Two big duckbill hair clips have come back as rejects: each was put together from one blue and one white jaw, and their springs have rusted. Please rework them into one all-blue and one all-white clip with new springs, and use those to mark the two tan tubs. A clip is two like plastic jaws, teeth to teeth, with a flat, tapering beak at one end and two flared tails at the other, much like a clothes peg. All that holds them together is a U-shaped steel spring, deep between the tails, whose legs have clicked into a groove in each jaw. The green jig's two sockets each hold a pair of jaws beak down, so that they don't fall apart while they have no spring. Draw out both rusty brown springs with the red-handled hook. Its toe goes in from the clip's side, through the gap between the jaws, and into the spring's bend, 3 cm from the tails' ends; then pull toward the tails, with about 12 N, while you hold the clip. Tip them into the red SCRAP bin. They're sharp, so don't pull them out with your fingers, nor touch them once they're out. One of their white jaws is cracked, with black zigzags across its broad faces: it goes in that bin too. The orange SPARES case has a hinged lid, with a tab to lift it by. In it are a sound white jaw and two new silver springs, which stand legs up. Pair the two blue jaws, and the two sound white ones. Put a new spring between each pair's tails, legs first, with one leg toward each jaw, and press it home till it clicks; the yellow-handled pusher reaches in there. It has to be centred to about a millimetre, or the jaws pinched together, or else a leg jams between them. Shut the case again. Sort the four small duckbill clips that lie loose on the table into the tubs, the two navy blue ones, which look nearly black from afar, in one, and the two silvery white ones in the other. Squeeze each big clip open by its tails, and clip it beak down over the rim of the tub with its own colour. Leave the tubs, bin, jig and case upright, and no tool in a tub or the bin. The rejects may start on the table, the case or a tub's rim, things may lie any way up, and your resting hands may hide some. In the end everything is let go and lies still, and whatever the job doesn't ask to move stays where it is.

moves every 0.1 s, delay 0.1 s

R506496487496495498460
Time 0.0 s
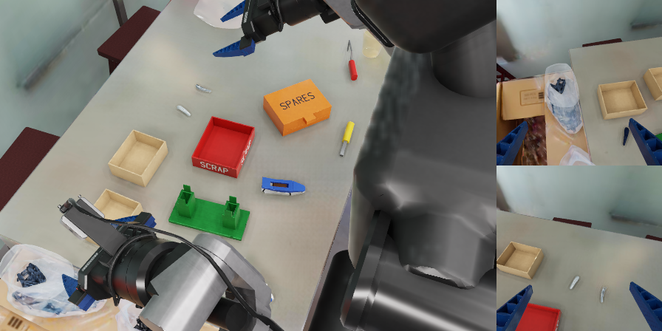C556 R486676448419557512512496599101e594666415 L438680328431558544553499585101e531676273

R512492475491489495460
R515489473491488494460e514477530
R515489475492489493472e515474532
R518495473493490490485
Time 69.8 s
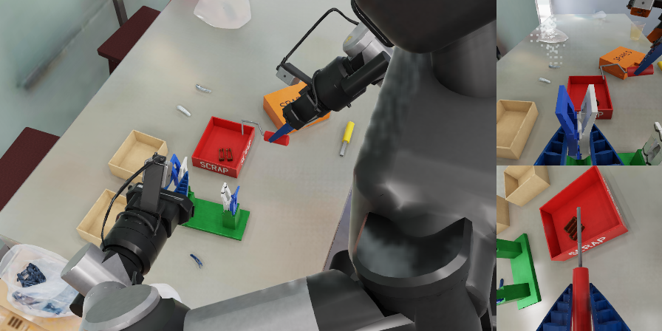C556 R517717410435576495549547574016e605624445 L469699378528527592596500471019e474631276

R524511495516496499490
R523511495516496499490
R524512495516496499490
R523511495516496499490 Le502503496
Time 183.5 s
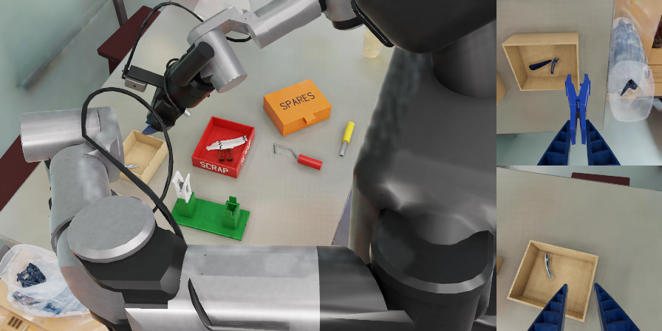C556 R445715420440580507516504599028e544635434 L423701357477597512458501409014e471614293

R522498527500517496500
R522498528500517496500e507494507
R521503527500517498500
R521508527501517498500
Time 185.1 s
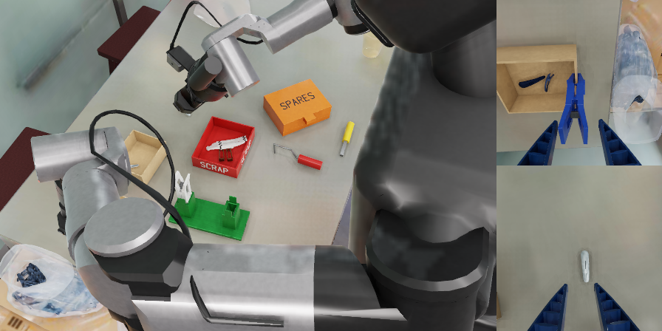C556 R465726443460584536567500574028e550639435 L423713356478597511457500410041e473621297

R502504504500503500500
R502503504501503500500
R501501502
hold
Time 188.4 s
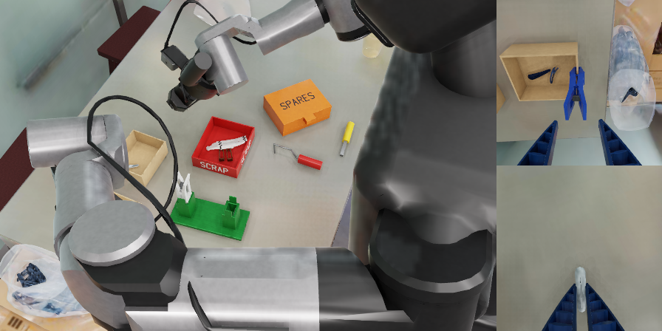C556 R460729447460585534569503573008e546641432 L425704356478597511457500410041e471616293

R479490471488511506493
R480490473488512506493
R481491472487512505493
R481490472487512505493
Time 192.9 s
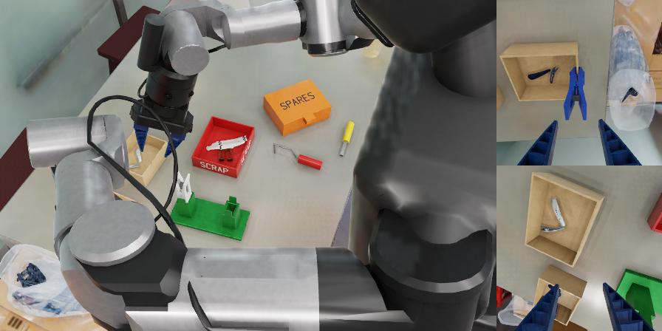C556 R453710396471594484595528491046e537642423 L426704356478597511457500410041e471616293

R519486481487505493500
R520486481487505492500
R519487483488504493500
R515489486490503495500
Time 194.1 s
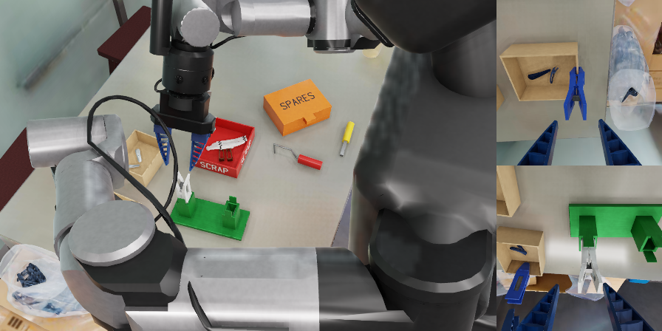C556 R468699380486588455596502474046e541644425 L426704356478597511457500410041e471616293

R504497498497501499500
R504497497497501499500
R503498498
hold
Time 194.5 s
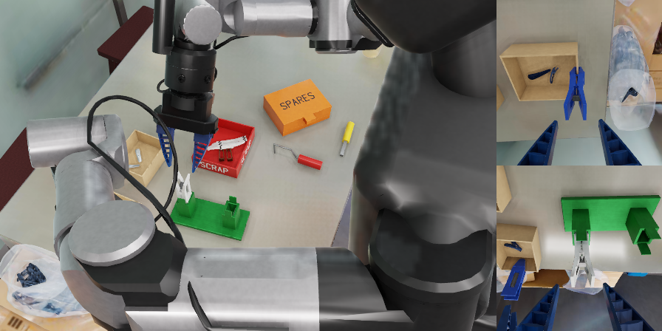C556 R469698379486587452596500473046e542644426 L426704356478597511457500410041e471616293

hold
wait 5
R499505497
R499510495
R499512494500500499500
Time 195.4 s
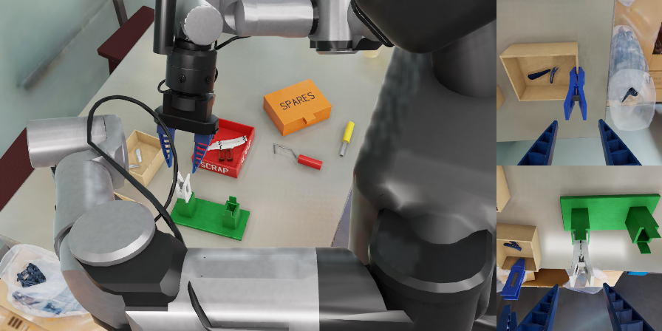C556 R469699378486586451596500473046e542645425 L426704356478597511457500410041e471616293

R499510495
R499507495
R499506496
R499507497
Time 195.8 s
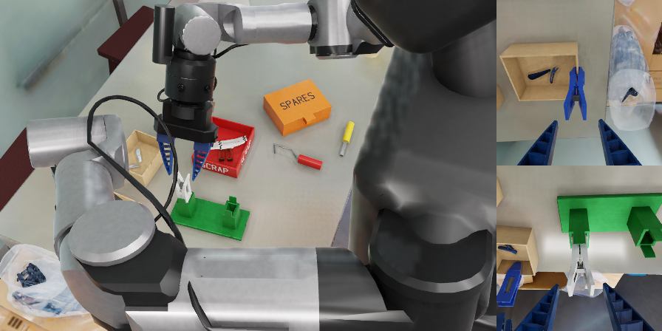C556 R469703376487586451596500473046e542646424 L426704356478597511457500410041e471616293

R499507497
R499506496
R499505497
R500503499501500500480
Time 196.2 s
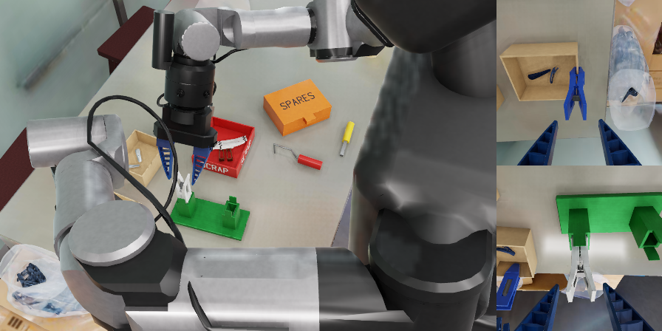C556 R468704375487586451596499473046e541647423 L426704356478597511457500410041e471616293

R500502500501500500480
R500501499500500500489
hold
hold
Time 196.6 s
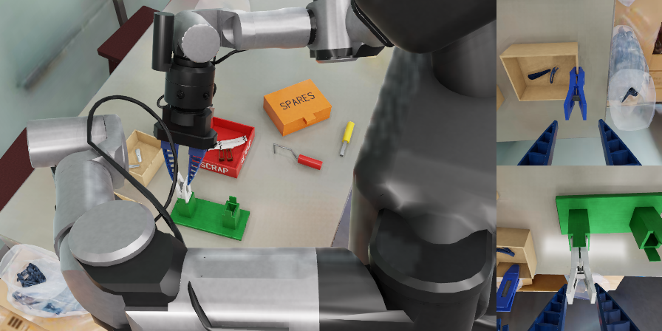C556 R468705375487587452596500472028e541647423 L426704356478597511457500410041e471616293

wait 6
R500487501
R500473501
R497462501500500501486
R496461502500501501486
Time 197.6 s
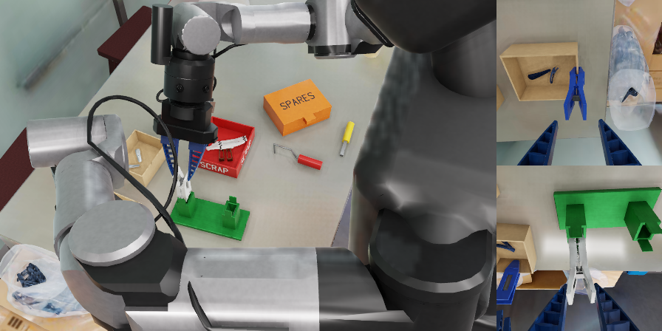C556 R469699375488587452596498472024e541645424 L426704356478597511457500410041e471616293

R492475508500507501492
R489490514500513502500
R488500520501517501500
R487503524501518500500
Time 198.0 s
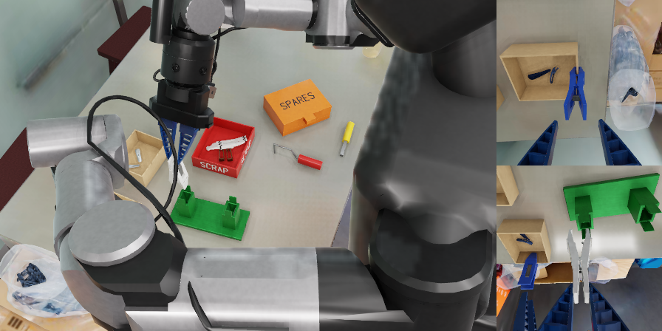C556 R465692380479587455590499456015e542643427 L426704356478597511457500410041e471616293

R486503524500519501500
R486503524500519501500
R487503524500518501500
R486502524500519501500
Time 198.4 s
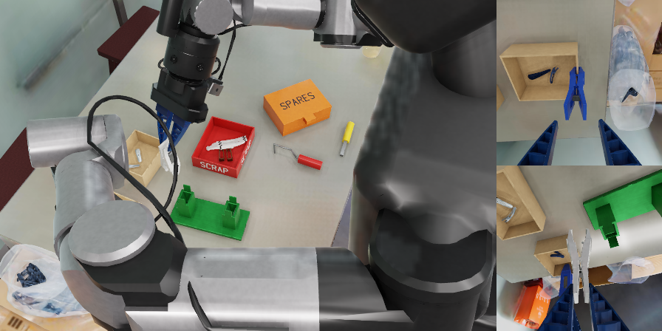C556 R460694390467587463574499433015e546644429 L426704356478597511457500410041e471616293

R487503523500519501500
R487503522500519501500
R487502522500519500500
R487502521500518501500
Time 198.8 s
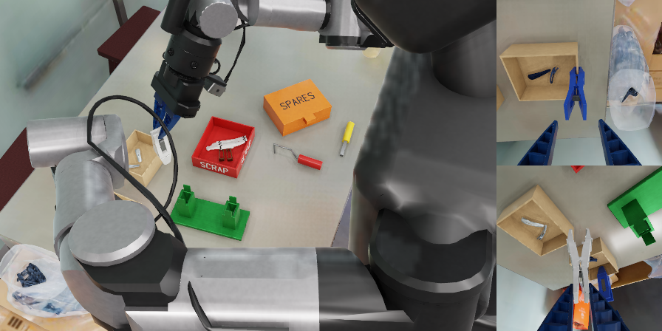C556 R455696399459587472554499416015e548646429 L426704356478597511457500410041e471616293

R487502521500519501500
R488503521500519500500
R486502521500518501500
R486502521500518501500
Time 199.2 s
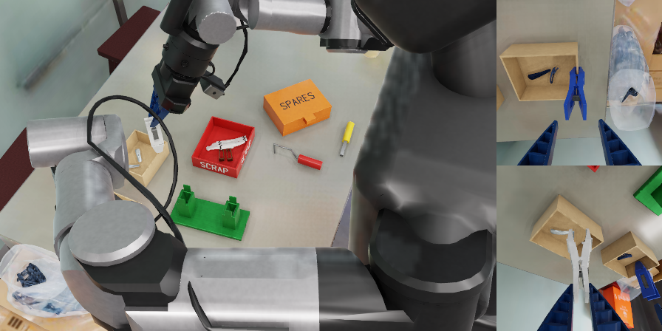C556 R450698410452587487525499403015e548647428 L426704356478597511457500410041e471616293

R491499511500511501500
R492498508500511501500
R491499511500516501500
R494499506500510501500
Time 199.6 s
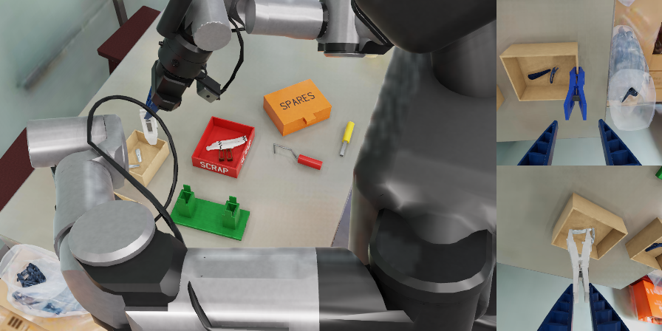C556 R447699415451587496507499400015e547648426 L426704356478597511457500410041e471616293

R495498505500510500500
R494499508500516500500
R494498503500510501500
R496499502500508501500
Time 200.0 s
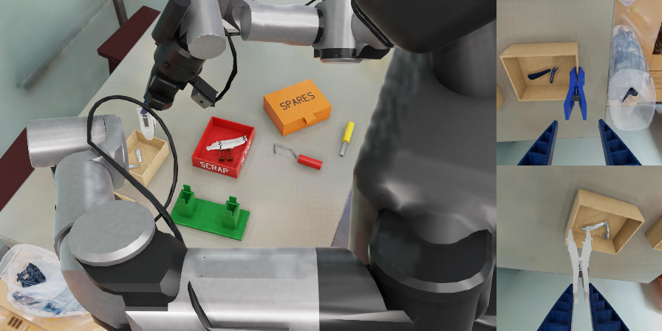C556 R445700418451587505488499401015e545649424 L426704356478597511457500410041e471616293

R496499506501511501500
R495499504500511500500
R496498501500507500500
R496497502500507501500
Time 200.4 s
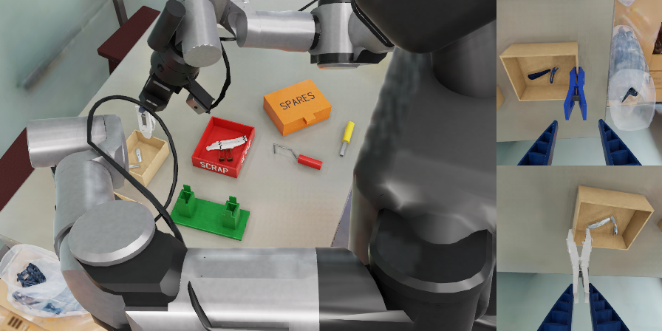C556 R444700420452587513474500403015e543649421 L426704356478597511457500410041e471616293

R496498504500510501500
R496498504500511500500
R496497502500507500500
R496497500
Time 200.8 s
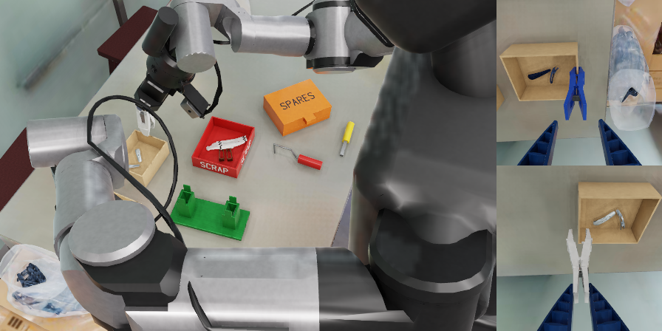C556 R443701422455587519460500408015e540649419 L426704356478597511457500410041e471616293

R498497500
R498497500
R498497500
R498497500
R498497500
R498497500
R499497500
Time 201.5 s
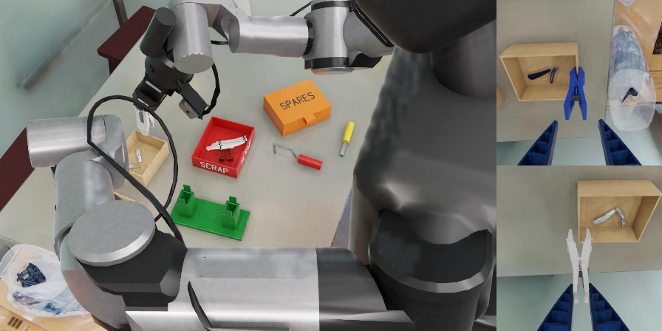C556 R443701422455587520460500408015e540649418 L426704356478597511457500410041e471616293

R499498500
hold
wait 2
R502509500500502500500
R503516500501503500500
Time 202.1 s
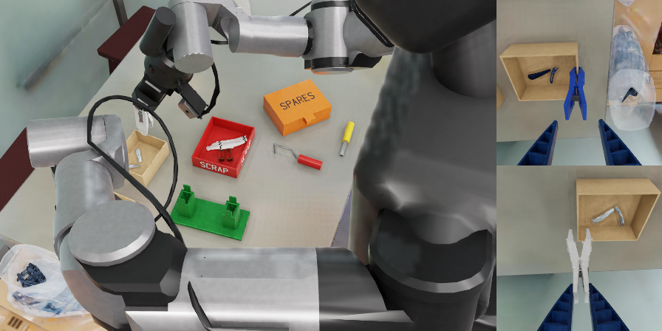C556 R442700422454586520459499409015e540650418 L426704356478597511457500410041e471616293

R505521498
R504513498
R503511499
R501510499
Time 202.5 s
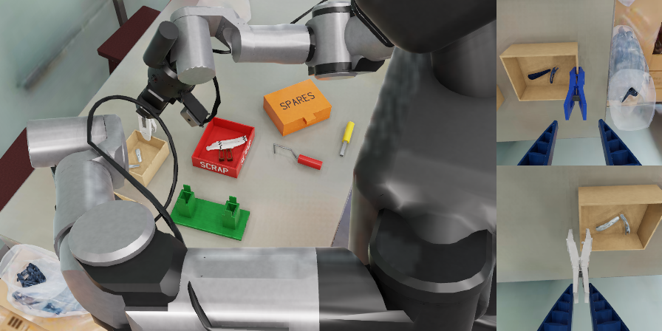C556 R443706422455586522458500409015e541651417 L426704356478597511457500410041e471616293

R501511499
R501509499
R501508499
R501508499
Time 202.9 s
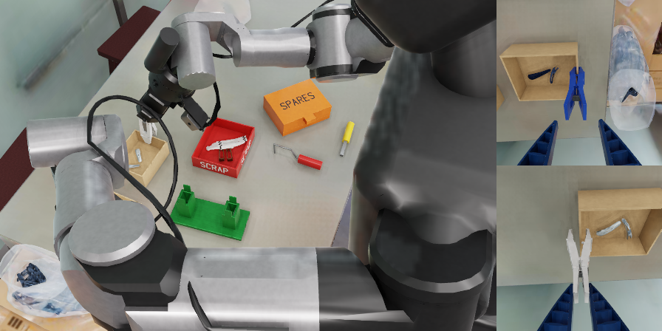C556 R443709422455586522457500409015e541652416 L426704356478597511457500410041e471616293

R502508499
R502508498
R501505499500500499528
R501503499500500499528
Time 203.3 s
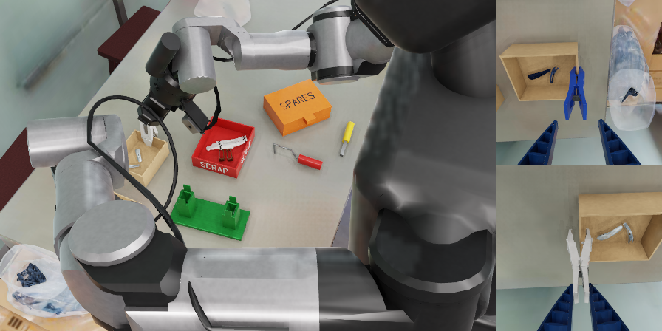C556 R444711422455587522457500410020e541653416 L426704356478597511457500410041e471616293

R500501499500500500516
hold
R501501498
R501501498
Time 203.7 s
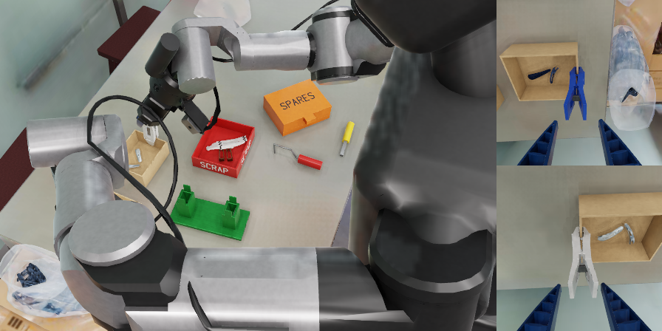C556 R444711422455587522457500410042e541653415 L426704356478597511457500410041e471616293

R501501498
R501502499
R501502499
R501501499
R501502499
R501502499
R501502499
R501501499
R501501499
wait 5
R507486495
R514471492
R509462496
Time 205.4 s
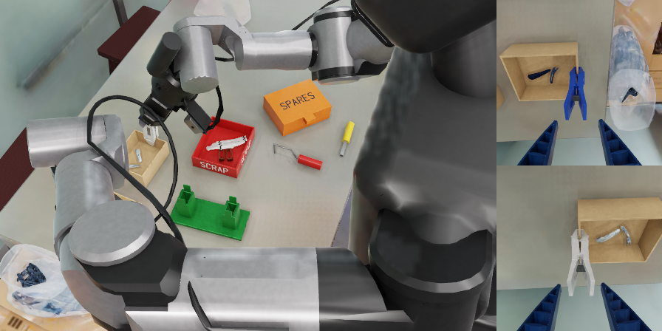C556 R447706420456587522458501409042e542653416 L426704356478597511457500410041e471616293

R503462500
R499475502
R497490502
hold
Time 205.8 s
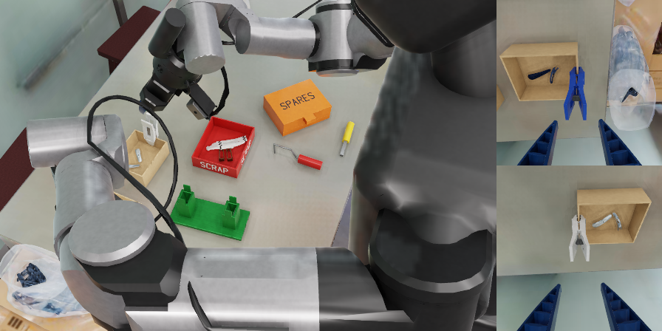C556 R448697419455587522458501409042e542651419 L426704356478597511457500410041e471616293

hold
hold
hold
hold
